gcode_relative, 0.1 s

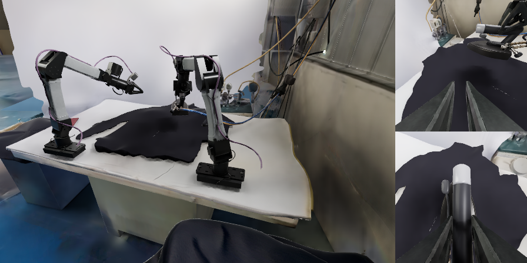R 408 -98 221, 50 27 -82, 38 -92 -7, 31. L 417 173 221, 48 -75 -45, -84 -54 0, 18. Camera -651 -476 595, 85 23 -48, 26 -97 0

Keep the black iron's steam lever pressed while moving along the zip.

T1 G91 G1 X-0.8 Y-12.5 Z0.3 A0.0 B0.2 C-0.7 S0.0
T2 G91 G1 X-0.4 Y0.8 Z0.9 A-0.2 B0.0 C0.1 S18.2
